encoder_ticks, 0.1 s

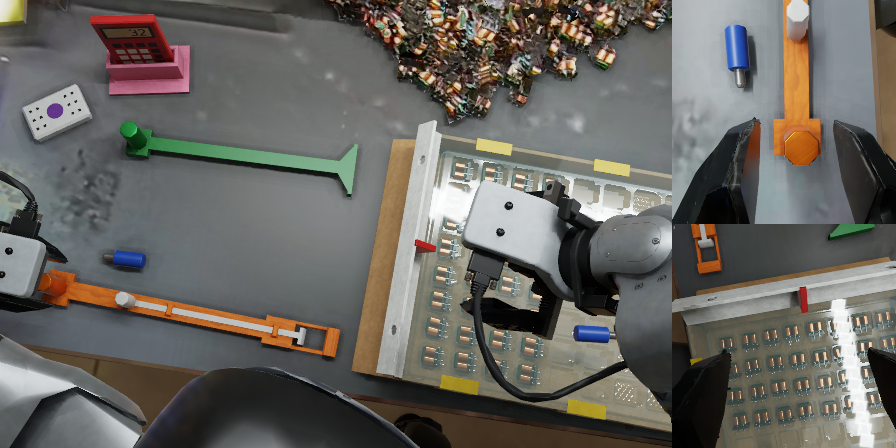R joints -69 -52 46 -19 24 54 70, 254 -44 142, -8 49 -87, 99 15 -1, 78. L joints -3 111 -85 19 -35 -65 -16, 60 312 47, 15 -49 -86, -96 -28 -1, 40. Camera 100 17 724, 20 11 -97, 47 -88 0
1267,1452,2566,1835,2318,2658,2840,78,2016,3312,1079,2265,1655,1312,1865,40

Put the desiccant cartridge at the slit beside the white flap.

1267,1452,2566,1835,2318,2658,2840,80,2032,3349,1058,2272,1631,1275,1856,42
